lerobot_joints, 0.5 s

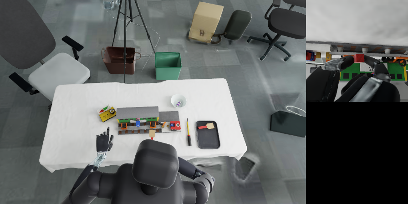R joints -26 -30 56 -116 129 -32 26, 270 -3 59, 80 19 -56, -24 97 -2, 14, tips 17 22 127, 21 68 146, 6 39 86, -11 34 83, -29 33 81. L joints 15 28 -16 -129 -79 33 -3, 296 264 161, 83 13 -55, 52 20 83, 54, tips -36 -2 127, -36 79 145, -11 34 85, 6 36 82, 22 39 80. Camera -10 -12 1197, 46 2 -89, 7 -100 2
{"right_j1.pos": -26.3, "right_j2.pos": -30.0, "right_j3.pos": 55.9, "right_j4.pos": -115.7, "right_j5.pos": 128.8, "right_j6.pos": -31.5, "right_j7.pos": 25.8, "right_grip.pos": 14, "right_thumb_x.pos": 17.1, "right_thumb_y.pos": 22.0, "right_thumb_z.pos": 127.2, "right_index_x.pos": 20.8, "right_index_y.pos": 67.8, "right_index_z.pos": 145.7, "right_middle_x.pos": 5.8, "right_middle_y.pos": 38.5, "right_middle_z.pos": 86.4, "right_ring_x.pos": -11.3, "right_ring_y.pos": 34.4, "right_ring_z.pos": 82.8, "right_little_x.pos": -28.5, "right_little_y.pos": 32.6, "right_little_z.pos": 80.7, "left_j1.pos": 15.2, "left_j2.pos": 28.4, "left_j3.pos": -15.9, "left_j4.pos": -129.5, "left_j5.pos": -79.2, "left_j6.pos": 32.8, "left_j7.pos": -2.6, "left_grip.pos": 55, "left_thumb_x.pos": -35.5, "left_thumb_y.pos": -2.2, "left_thumb_z.pos": 127.4, "left_index_x.pos": -36.4, "left_index_y.pos": 79.3, "left_index_z.pos": 144.7, "left_middle_x.pos": -11.5, "left_middle_y.pos": 34.3, "left_middle_z.pos": 84.6, "left_ring_x.pos": 6.1, "left_ring_y.pos": 36.2, "left_ring_z.pos": 82.5, "left_little_x.pos": 22.0, "left_little_y.pos": 38.5, "left_little_z.pos": 79.6}

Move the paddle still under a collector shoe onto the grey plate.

{"right_j1.pos": -24.4, "right_j2.pos": -31.1, "right_j3.pos": 53.8, "right_j4.pos": -120.2, "right_j5.pos": 127.3, "right_j6.pos": -32.9, "right_j7.pos": 29.9, "right_grip.pos": 0, "right_thumb_x.pos": 17.1, "right_thumb_y.pos": 21.6, "right_thumb_z.pos": 127.3, "right_index_x.pos": 20.8, "right_index_y.pos": 67.8, "right_index_z.pos": 145.7, "right_middle_x.pos": 5.8, "right_middle_y.pos": 38.5, "right_middle_z.pos": 86.4, "right_ring_x.pos": -11.3, "right_ring_y.pos": 34.4, "right_ring_z.pos": 82.8, "right_little_x.pos": -28.5, "right_little_y.pos": 32.6, "right_little_z.pos": 80.7, "left_j1.pos": 15.2, "left_j2.pos": 28.4, "left_j3.pos": -15.9, "left_j4.pos": -129.5, "left_j5.pos": -79.2, "left_j6.pos": 32.8, "left_j7.pos": -2.6, "left_grip.pos": 62, "left_thumb_x.pos": -35.5, "left_thumb_y.pos": -2.1, "left_thumb_z.pos": 127.4, "left_index_x.pos": -36.2, "left_index_y.pos": 78.6, "left_index_z.pos": 144.8, "left_middle_x.pos": -11.5, "left_middle_y.pos": 34.3, "left_middle_z.pos": 84.6, "left_ring_x.pos": 6.1, "left_ring_y.pos": 36.2, "left_ring_z.pos": 82.3, "left_little_x.pos": 22.0, "left_little_y.pos": 38.5, "left_little_z.pos": 79.6}
